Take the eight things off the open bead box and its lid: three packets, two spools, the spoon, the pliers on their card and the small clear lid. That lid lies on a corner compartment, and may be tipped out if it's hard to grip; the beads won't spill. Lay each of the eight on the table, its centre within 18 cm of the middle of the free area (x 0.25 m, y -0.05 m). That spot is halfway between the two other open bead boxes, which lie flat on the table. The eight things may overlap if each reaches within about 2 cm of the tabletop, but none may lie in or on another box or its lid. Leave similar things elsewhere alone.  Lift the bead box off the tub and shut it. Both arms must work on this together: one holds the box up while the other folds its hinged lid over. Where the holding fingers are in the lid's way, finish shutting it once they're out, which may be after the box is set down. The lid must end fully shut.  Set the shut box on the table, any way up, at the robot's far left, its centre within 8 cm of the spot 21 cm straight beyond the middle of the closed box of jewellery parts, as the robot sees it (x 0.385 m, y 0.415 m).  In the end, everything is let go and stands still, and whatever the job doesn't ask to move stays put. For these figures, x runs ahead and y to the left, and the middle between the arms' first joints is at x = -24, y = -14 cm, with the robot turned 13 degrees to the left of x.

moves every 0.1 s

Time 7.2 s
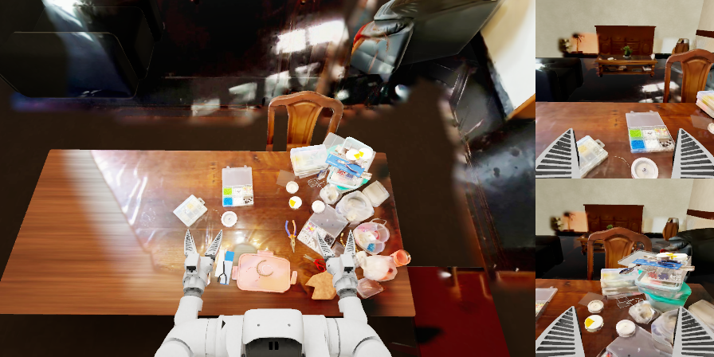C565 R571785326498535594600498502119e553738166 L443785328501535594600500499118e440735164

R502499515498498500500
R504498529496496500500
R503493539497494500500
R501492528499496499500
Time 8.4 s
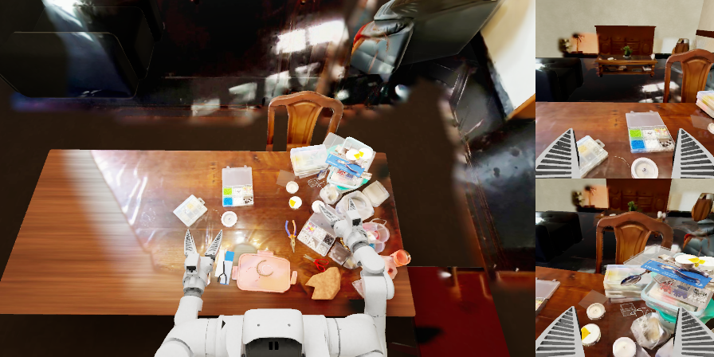C565 R575784359484550585598499519119e580781223 L443785328501535594600500499118e440735164

R508493527498499498500
R509497532495499498500
R517497538494500497500e566475552
R517496529496500497500e549477538
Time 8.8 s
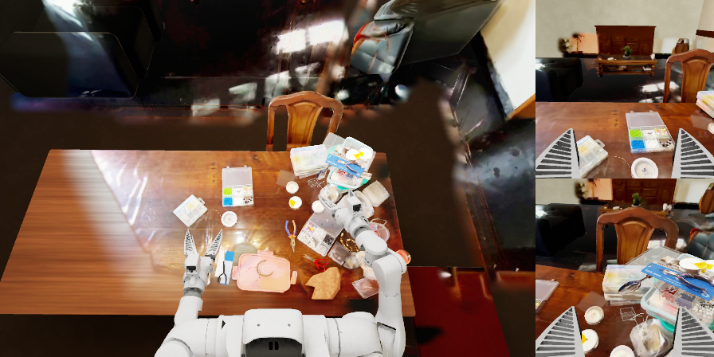C565 R576784369482555582598500521119e595777238 L443785328501535594600500499118e440735164

R520495532496502496494e537478542
R516498534494502496494
R518496538494503496500
R514493527497502497500
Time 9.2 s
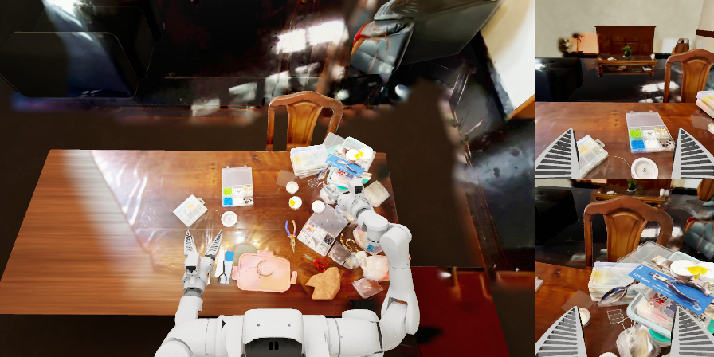C565 R582785381486562577598498519112e606769256 L443785328501535594600500499118e440735164

R516494526497504497493e515479531
R515501529493505497493e513475539
R523496536493507496500
R518490527497505497500
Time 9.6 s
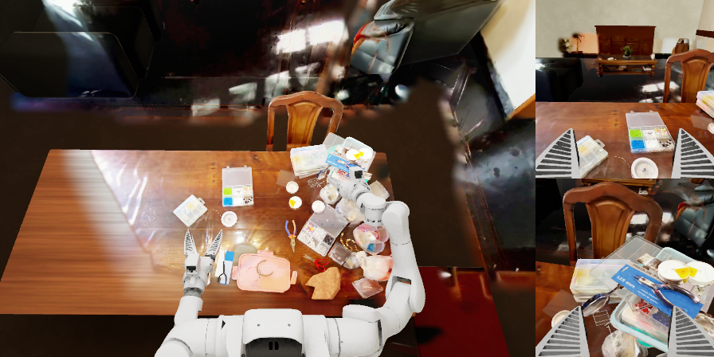C565 R587786391494570572599496513105e609761270 L443785328501535594600500499118e440735164

R516492526497505496492e507477527
R517501528493507495491e506471534
R527494534494510495500
R526490537495511495492
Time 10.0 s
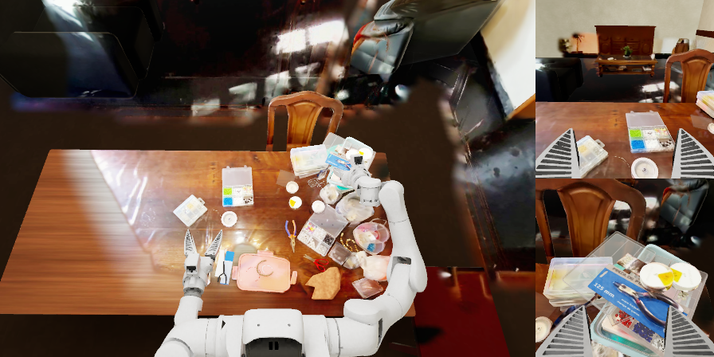C565 R594789401505577564599490504094e609751283 L443785328501535594600500499118e440735164

R520494534494510496492e500460537
R519490532495509497500
R520481525499507497500
R511487519499505498492e498476518
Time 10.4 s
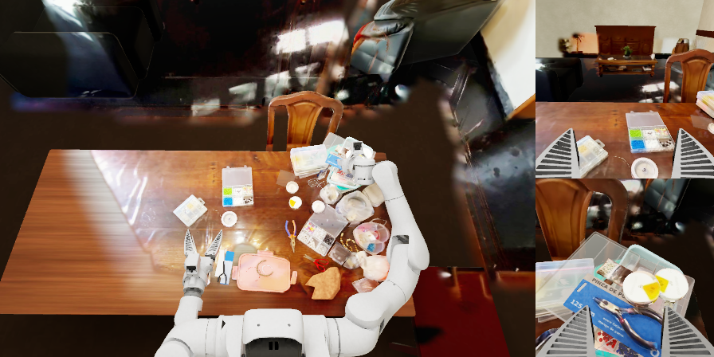C565 R599790410515581556599485495086e607740295 L443785328501535594600500499118e440735164

R511494517498505498492e494480518
R510493517498505499500
R505494515499504499500
R504497511498503498500
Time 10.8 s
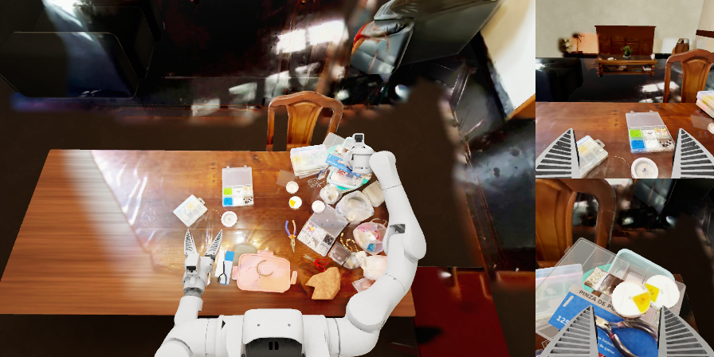C565 R603789415521583552598482489079e604734301 L443785328501535594600500499118e440735164

R504499508498502498500e498484509
R503498507e503483505
R505491509501502500500
R505495507
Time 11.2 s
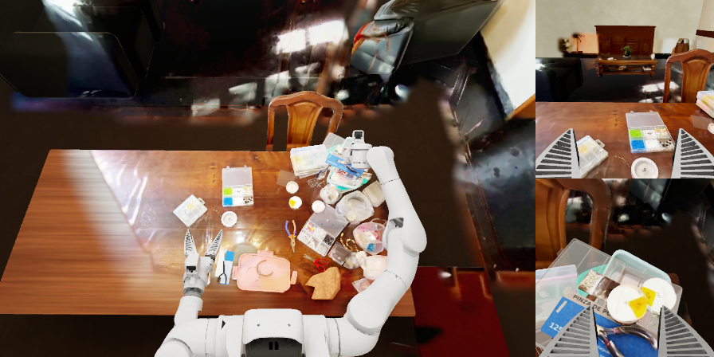C565 R604789418523583550597481488079e603729304 L443785328501535594600500499118e440735164

R502499506499502500500
R502500504498502499500e497486507
R501499503e501488504
R502490506
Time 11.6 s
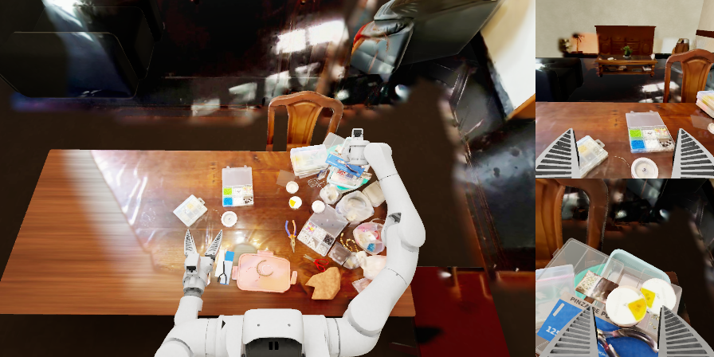C565 R605790419525584548597479486079e602726306 L443785328501535594600500499118e440735164

R501496502
hold
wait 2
R502506504
R503513508
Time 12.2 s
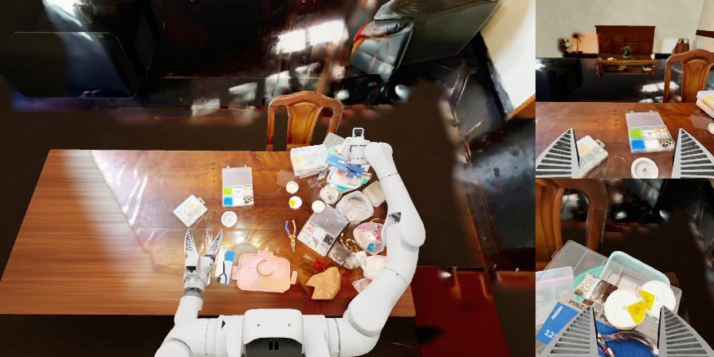C565 R606791420525584548597480486079e601726306 L443785328501535594600500499118e440735164

R505515509500501501500
R504515510
R503513507
R500511504
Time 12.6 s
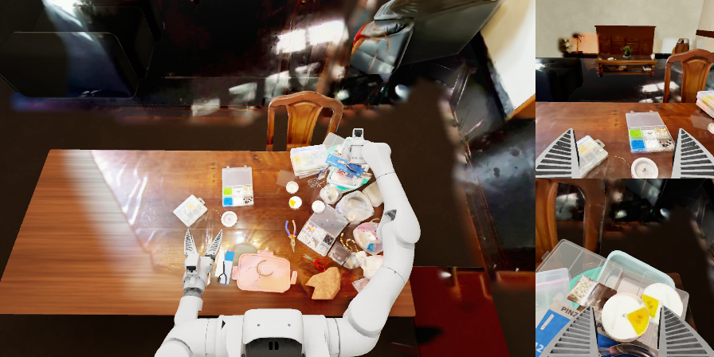C565 R607796423524584548597481485079e599726308 L443785328501535594600500499118e440735164

R501509502e501497501
R501510500e501497500
R502502503
R502503502
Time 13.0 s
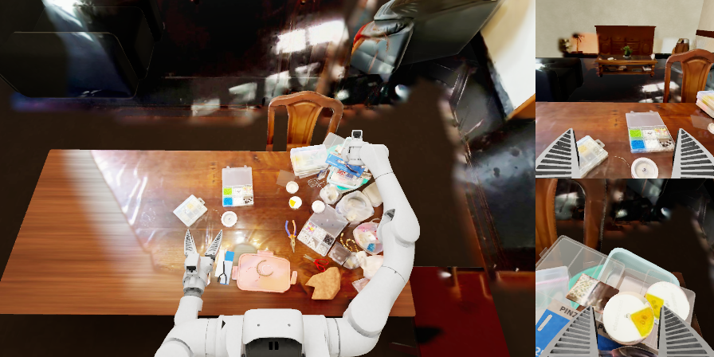C565 R607799423524584548597481485079e599726307 L443785328501535594600500499118e440735164

R502504501
R501503500
R501502500500501500494
R501502500499501500494
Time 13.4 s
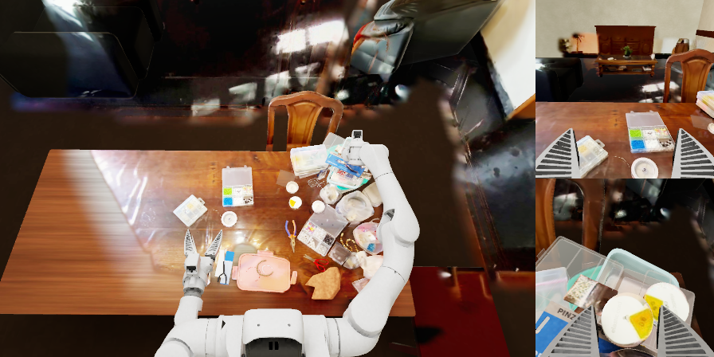C565 R607800424524584548597481485075e599726308 L443785328501535594600500499118e440735164

R501502499499500500488
R499501499500500499488
R501500500500500499488
R500502499500500500488
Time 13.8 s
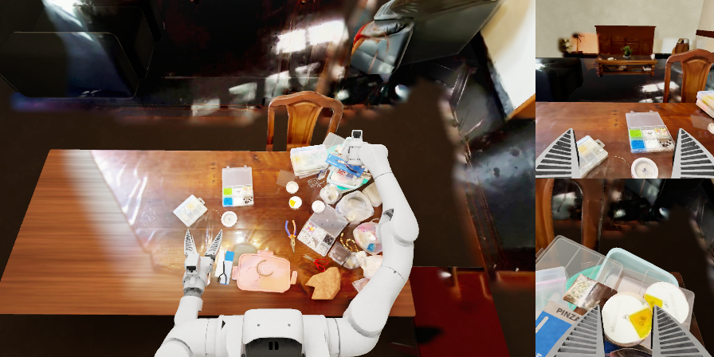C565 R607800424525584548597480485061e599726308 L443785328501535594600500499118e440735164

R500501499500500500488
R500501499500500500494
R500501500500500501494
R498487498499500501494
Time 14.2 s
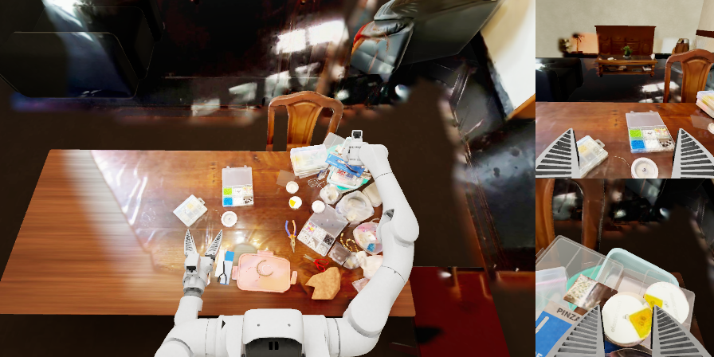C565 R607800423524585548597481485061e599726308 L443785328501535594600500499118e440735164

R497473496499500500504
R489460491
R481456485
R489473490e514490494
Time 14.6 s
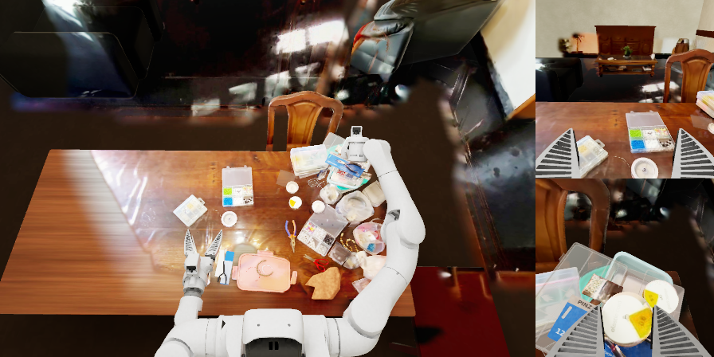C565 R602788419524585547597481485061e601723307 L443785328501535594600500499118e440735164

R499491497e509493496
R502493503
R499495502
R499496502
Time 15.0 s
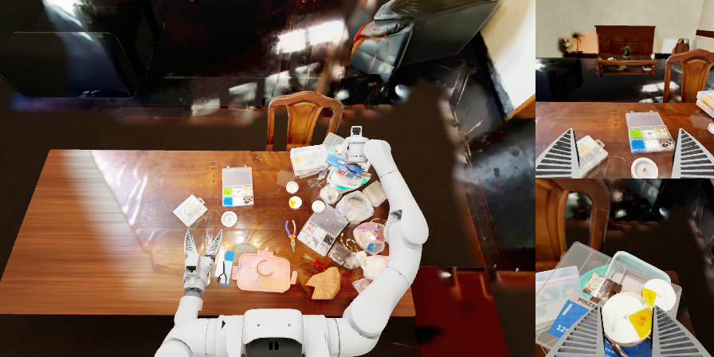C565 R602786418525585547597480485061e603722307 L443785328501535594600500499118e440735164

R499497502
R500498501
hold
hold
R485504498501498501500
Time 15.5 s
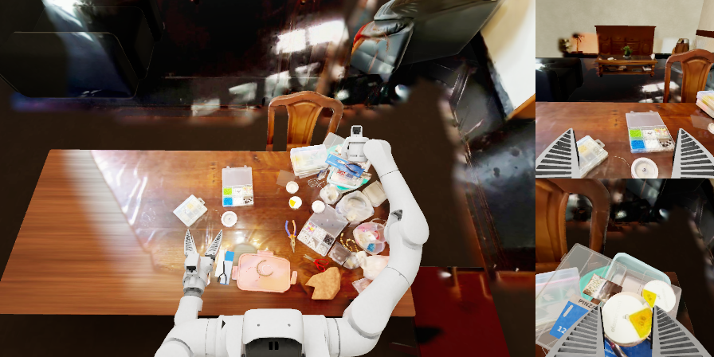C565 R601785418524584548597481485061e603721306 L443785328501535594600500499118e440735164

R471508495501496502500
R466513491500496502500
R467513491500496501500e507498496
R467509493501496501500
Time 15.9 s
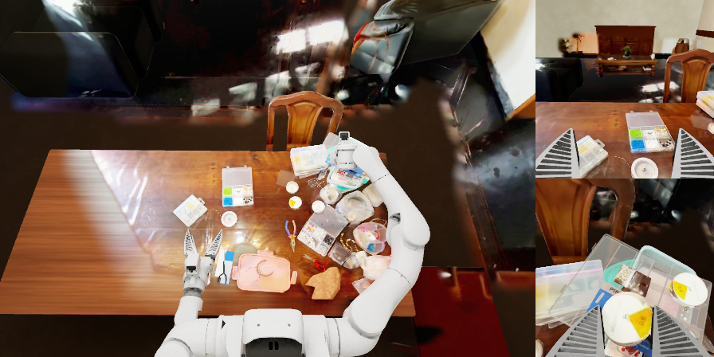C565 R587790415519585549598483491061e605723304 L443785328501535594600500499118e440735164

R466506495501495502500
R466509494500495502500
R465513492500495502500
R464515490499495501500e500499500
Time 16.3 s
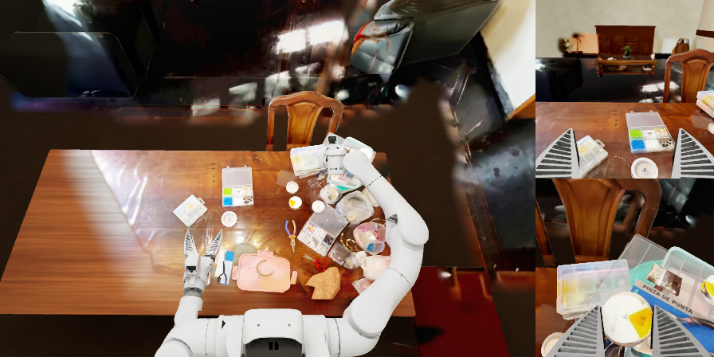C565 R574793413513585551599486498061e605724304 L443785328501535594600500499118e440735164

R479512492499497500500e502492501
R478502498501497502500
R471505497501496502500
R465512492500495502500
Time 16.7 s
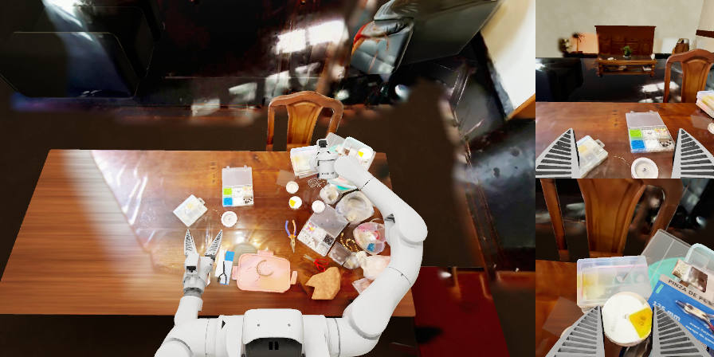C565 R563796411509585552599488502061e605723305 L443785328501535594600500499118e440735164

R465518488500495502500
R467520488500495501500e499500501
R467522487500495501500e498498502
R467513492501495502500
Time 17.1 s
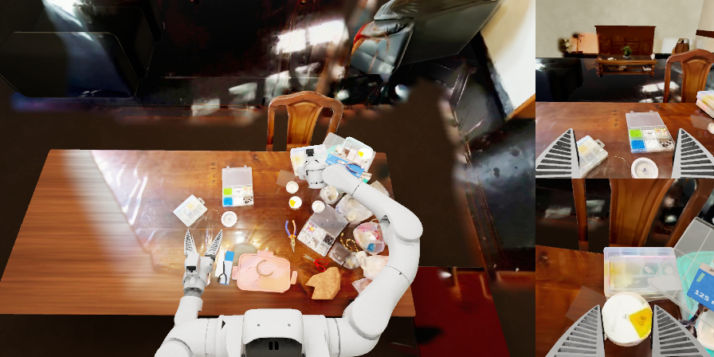C565 R550803407504585553599490509061e604724305 L443785328501535594600500499118e440735164

R469516490501495502500
R470523486500495502500
R471527484499494502500
R473528483499494502500e498505500
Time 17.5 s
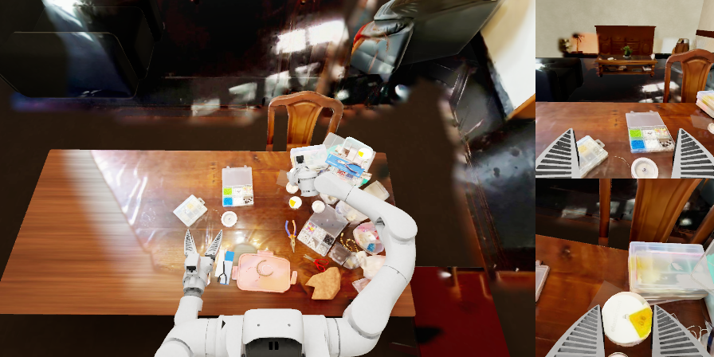C565 R539811402497584554598493516061e602727305 L443785328501535594600500499118e440735164

R473528483500495501500e497504500
R473520488501495502500
R472521487501495502500
R474527483500495501500
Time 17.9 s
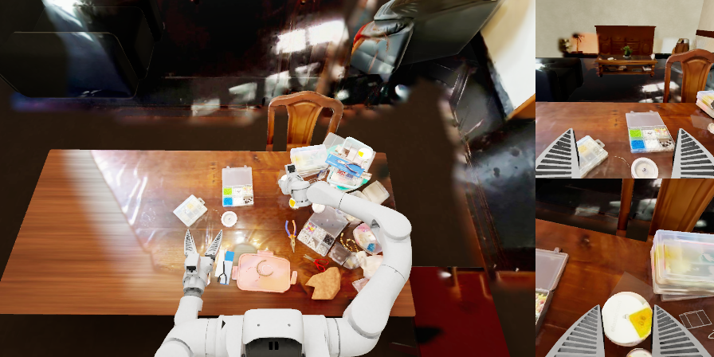C565 R528819398492583555597495522061e601730305 L443785328501535594600500499118e440735164

R482519487499497501500
R483519488499497501500
R478523486500496501500
R474528483500495502500e493509500
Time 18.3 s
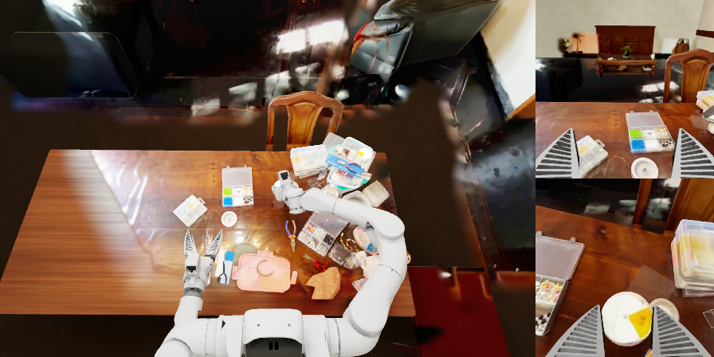C565 R520827393488583554596496527061e598734304 L443785328501535594600500499118e440735164

R483519488499496501500e496502501
R483514491500497501500
R479518490501496501500
R474527483500495502500
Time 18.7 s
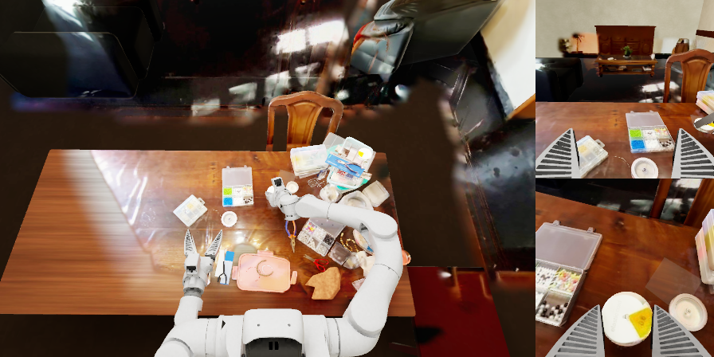C565 R513832390484583554595498531061e596736305 L443785328501535594600500499118e440735164

R477531484499495502500
R480534486499496501500
R483533487500497501500
R489525490
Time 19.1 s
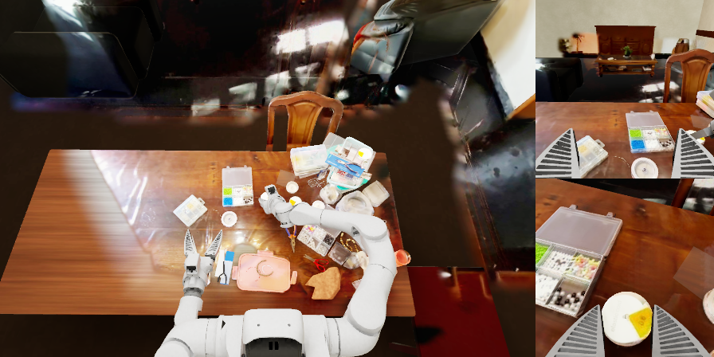C565 R505844385479582554593500537061e592743303 L443785328501535594600500499118e440735164

R497519494
R500513497
R500511497
R500507497499500499514
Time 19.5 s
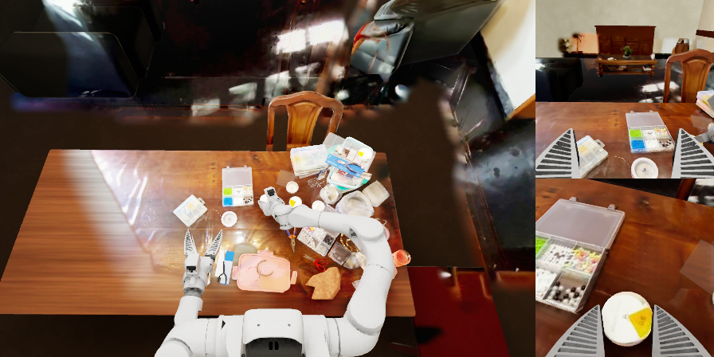C565 R504848385479582553593500537062e590745303 L443785328501535594600500499118e440735164

R500505497499500499513
R501498497499500499509
R502492497
R501479499
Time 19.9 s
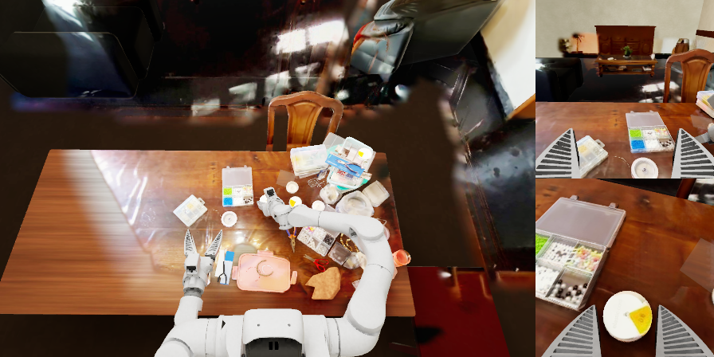C565 R504846384479583552593500537072e591744303 L443785328501535594600500499118e440735164

R501469501
R501478502
R501492502
hold
